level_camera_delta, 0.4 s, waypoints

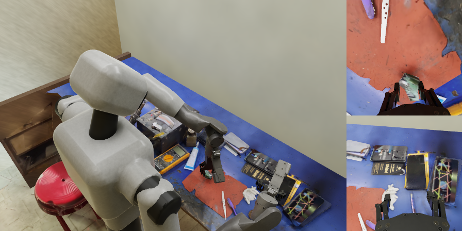R 374 884 574, 43 60 68, 84 1 -54, 72. L 161 1010 731, 0 100 0, -98 0 -21, 36. Camera 1054, 0 67 74, 100 0 0

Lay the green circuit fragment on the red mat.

L499518497500500500493
